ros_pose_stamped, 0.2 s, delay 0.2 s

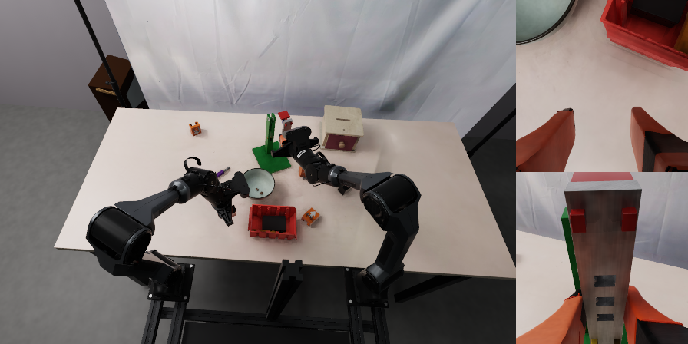R 448 -49 183, 87 36 -34, 39 -92 0, 28. L 211 133 102, 11 -26 -96, -93 -38 -1, 42. Camera -193 48 943, 54 0 -84, 2 -100 2
right_pose: {position: {x: 0.4476, y: -0.0488, z: 0.1831}, orientation: {x: -0.804, y: -0.160, z: -0.561, w: 0.114}}
right_gripper: {position: 0.0279}
left_pose: {position: {x: 0.2113, y: 0.1327, z: 0.1019}, orientation: {x: 0.821, y: -0.553, z: 0.121, w: 0.075}}
left_gripper: {position: 0.0420}

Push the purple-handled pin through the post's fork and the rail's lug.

right_pose: {position: {x: 0.4476, y: -0.0489, z: 0.1831}, orientation: {x: -0.804, y: -0.160, z: -0.561, w: 0.114}}
right_gripper: {position: 0.0000}
left_pose: {position: {x: 0.2338, y: 0.1949, z: 0.0950}, orientation: {x: 0.851, y: -0.493, z: 0.179, w: -0.017}}
left_gripper: {position: 0.0422}
